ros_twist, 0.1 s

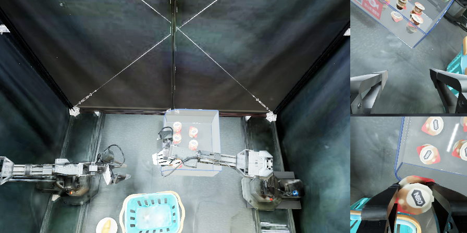R 83 9 180, 15 8 -99, 23 -97 -4, 30. L 49 215 115, 15 -83 -53, -79 -42 43, 62. Camera -221 -13 1238, 46 0 -89, 3 -100 1

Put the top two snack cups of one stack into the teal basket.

right_twist: {linear: {x: -0.256, y: 0.091, z: -0.017}, angular: {x: 0.10, y: 0.06, z: 0.21}}
right_gripper: {position: 0.024}
left_twist: {linear: {x: 0.000, y: 0.000, z: 0.000}, angular: {x: 0.00, y: 0.00, z: 0.00}}
left_gripper: {position: 0.062}
